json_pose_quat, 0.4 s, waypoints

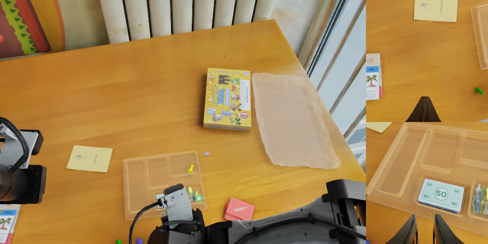R 227 52 69, 76 20 -62, 20 -98 -7, 17. L 295 304 221, 35 -9 -93, -27 -96 0, 0. Camera -34 85 835, 54 -14 -83, -25 -97 0
{"right": {"position": [0.227, 0.052, 0.069], "rotation": [0.075, -0.897, -0.074, -0.429], "gripper": 0.017}, "left": {"position": [0.295, 0.304, 0.221], "rotation": [0.023, 0.974, -0.136, 0.182], "gripper": 0.000}}

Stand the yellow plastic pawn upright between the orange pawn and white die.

{"right": {"position": [0.284, 0.022, 0.090], "rotation": [0.057, -0.967, 0.067, -0.239], "gripper": 0.016}, "left": {"rotation": [0.024, 0.973, -0.136, 0.183]}}
